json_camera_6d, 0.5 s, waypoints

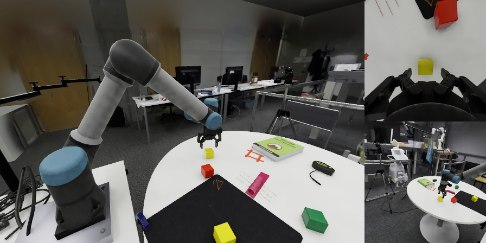R 168 159 856, 2 93 36, -99 6 -10, 85. Camera 541, -3 -93 -37
{"arm": {"position": [0.168, 0.159, 0.856], "rotation": [0.112, 0.359, -0.926, -0.993, 0.064, -0.096], "gripper": 0.085}}

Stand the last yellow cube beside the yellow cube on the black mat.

{"arm": {"position": [0.172, 0.204, 0.874], "rotation": [0.096, 0.360, -0.928, -0.995, 0.057, -0.080], "gripper": 0.085}}
